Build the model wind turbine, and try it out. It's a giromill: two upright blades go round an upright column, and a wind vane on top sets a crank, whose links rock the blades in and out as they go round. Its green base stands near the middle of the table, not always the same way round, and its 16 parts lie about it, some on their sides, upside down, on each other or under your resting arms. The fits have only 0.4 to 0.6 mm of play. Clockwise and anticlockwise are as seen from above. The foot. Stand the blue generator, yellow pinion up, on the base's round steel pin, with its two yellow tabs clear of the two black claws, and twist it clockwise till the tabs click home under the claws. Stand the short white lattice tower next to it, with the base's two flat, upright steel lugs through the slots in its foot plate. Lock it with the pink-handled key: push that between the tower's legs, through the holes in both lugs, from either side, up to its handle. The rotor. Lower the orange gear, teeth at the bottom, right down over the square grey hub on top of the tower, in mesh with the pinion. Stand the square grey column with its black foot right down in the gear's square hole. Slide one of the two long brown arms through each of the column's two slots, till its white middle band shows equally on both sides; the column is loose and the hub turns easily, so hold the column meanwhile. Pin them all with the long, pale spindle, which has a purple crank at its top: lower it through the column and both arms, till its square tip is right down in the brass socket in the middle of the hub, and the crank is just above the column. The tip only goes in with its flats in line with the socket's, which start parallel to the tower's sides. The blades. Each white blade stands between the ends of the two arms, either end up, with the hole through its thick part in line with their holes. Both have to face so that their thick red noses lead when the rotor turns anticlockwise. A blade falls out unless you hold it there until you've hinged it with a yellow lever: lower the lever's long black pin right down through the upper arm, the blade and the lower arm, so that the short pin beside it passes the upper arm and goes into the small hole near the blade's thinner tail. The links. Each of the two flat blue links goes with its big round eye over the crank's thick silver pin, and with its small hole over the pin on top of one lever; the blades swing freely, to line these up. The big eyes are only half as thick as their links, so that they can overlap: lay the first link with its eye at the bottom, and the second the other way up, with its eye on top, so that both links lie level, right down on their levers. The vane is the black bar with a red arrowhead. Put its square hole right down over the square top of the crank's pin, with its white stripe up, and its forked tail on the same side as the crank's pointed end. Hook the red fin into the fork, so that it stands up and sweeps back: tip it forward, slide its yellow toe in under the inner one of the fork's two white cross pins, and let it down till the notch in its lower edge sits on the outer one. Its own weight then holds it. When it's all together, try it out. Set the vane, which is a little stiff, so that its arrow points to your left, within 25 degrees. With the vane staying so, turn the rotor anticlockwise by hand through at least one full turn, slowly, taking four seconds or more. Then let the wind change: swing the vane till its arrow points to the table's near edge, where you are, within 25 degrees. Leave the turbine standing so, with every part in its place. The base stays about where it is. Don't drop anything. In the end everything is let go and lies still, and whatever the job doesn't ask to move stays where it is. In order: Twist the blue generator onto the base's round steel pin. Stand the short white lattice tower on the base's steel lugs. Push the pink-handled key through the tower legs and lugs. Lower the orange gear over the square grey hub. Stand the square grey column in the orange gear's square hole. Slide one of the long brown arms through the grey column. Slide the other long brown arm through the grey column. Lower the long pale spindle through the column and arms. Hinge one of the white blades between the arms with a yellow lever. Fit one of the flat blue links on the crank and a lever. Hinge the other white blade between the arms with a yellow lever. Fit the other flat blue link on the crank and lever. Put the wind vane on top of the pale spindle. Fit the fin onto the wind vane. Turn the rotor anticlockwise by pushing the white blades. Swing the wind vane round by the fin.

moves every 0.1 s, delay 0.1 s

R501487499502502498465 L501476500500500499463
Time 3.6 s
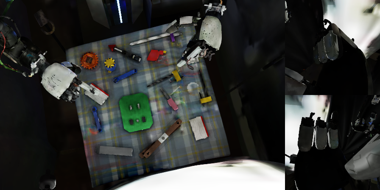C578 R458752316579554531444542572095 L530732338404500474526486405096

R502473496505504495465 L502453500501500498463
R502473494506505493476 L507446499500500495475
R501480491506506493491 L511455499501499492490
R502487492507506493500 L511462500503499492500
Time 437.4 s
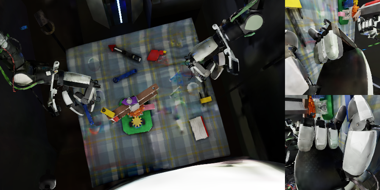C578 R456764295516587452405501470010 L559762322507597475403500476025

hold
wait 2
R488486506508502500494
R475472511515505501494
R473457508512509501494
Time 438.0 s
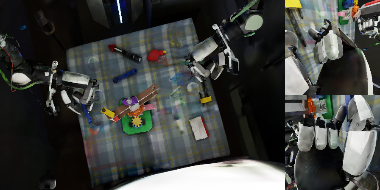C578 R453762298514592464404505474010 L559762322507597475403500476025

R477452503509513501494
R489456500506516499494
R497460497502517498494
R503467496501519497494
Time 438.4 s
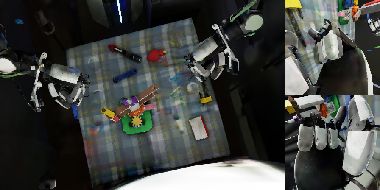C578 R447746298509596472400508495010 L559762322507597475403500476025

R506471496500519496494
R509475498500519496494
R510478500501519497494
R511480502502519498494
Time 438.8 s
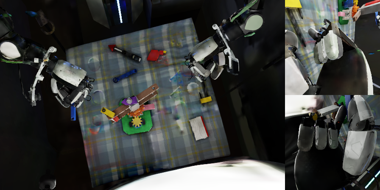C578 R451736296505595471403512521010 L559762322507597475403500476025

R511481503502519499494
R511482506503518501494
R511484509504518502494
R512483512504517505494
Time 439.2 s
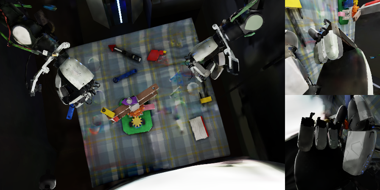C578 R452730297498596474411510545010 L559762322507597475403500476025

R510481511502515508494
R509481511503515509494
R508480509502514510494
R509477505501514511494
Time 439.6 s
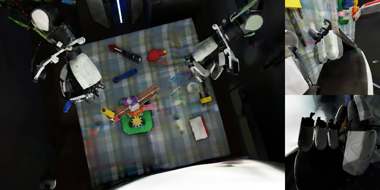C578 R453723300482596480424499565010 L559762322507597475403500476025

R511475502500514511494
R515473496498515511494
R519472493497515510494
R529474491495514508494
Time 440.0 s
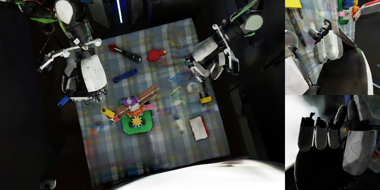C578 R455713299462592487443489582010 L559762322507597475403500476025

R537477490494515506494
R544486490493513504495
R546493491493510503495
R543498493494508503495
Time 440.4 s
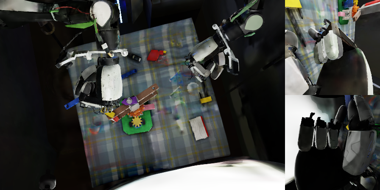C578 R465706295457589487460494592010 L559762322507597475403500476025

R528500497496504502495
R523503498497502501495
R520506498497502500495
R518507498497503500495
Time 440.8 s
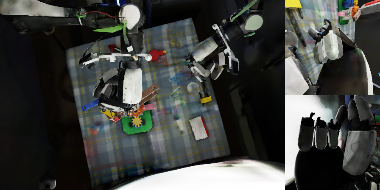C578 R477707293455588485467499594010 L559762322507597475403500476025

R516506499497502501495
R515504499498501501495
R511504499498501500495
R509503499
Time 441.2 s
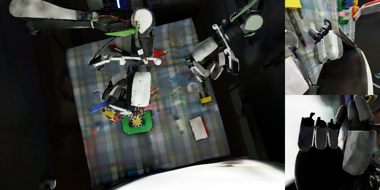C578 R482708292454587483470502595010 L559762322507597475403500476025

R508503500499502500495
R508503500
R509503500498501500495
R506503500
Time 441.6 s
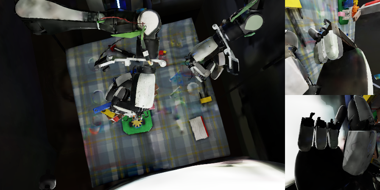C578 R484709292454587483472504596010 L559762322507597475403500476025

R503502500
hold
hold
hold
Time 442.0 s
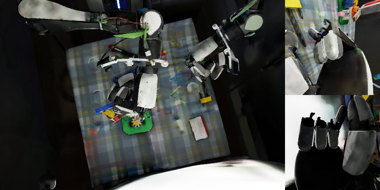C578 R485709291454587482472505596010 L559762322507597475403500476025

hold
R503502502501502500495
R505504504502503500495
R504503503
R505503504502502501495
R505504504502503501495
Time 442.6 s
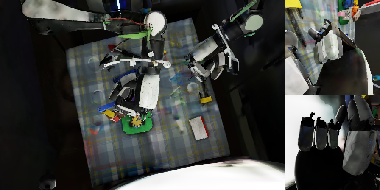C578 R486710292454587485474503597010 L559762322507597475403500476025

R504503503
R503504502
R501505501
R500504500
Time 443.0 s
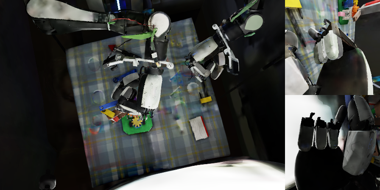C578 R487712293453587487476501597010 L559762322507597475403500476025

hold
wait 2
R500501501
R500502501
R500502501
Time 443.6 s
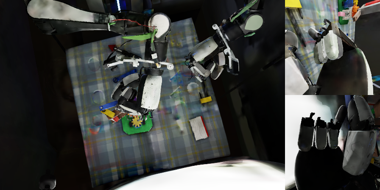C578 R487713293453587488477501597010 L559762322507597475403500476025

R500502501
R500503501
R500503501
R500504500
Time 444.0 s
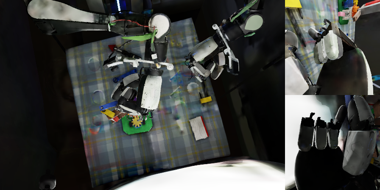C578 R487714293453587488477501597010 L559762322507597475403500476025

R500503500
R500504500
R500504500
R500502500
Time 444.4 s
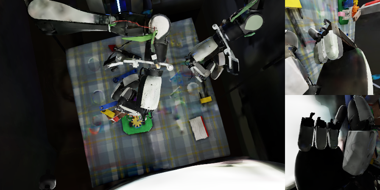C578 R487715293453587488477501597010 L559762322507597475403500476025

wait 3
R500501500
R500503500
R500504500500499500495
R500504500
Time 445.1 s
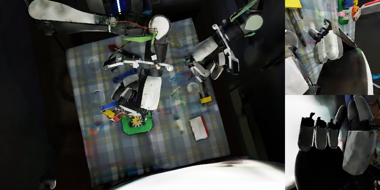C578 R487716293453587488477501597010 L559762322507597475403500476025

R500504500
R499504500500499500495
R499505500
R500505500
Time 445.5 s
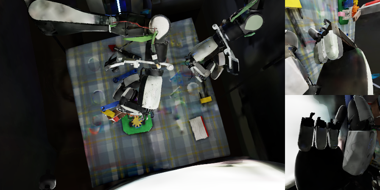C578 R488717294453587487475502597010 L559762322507597475403500476025

R499504500
R500502500
hold
hold
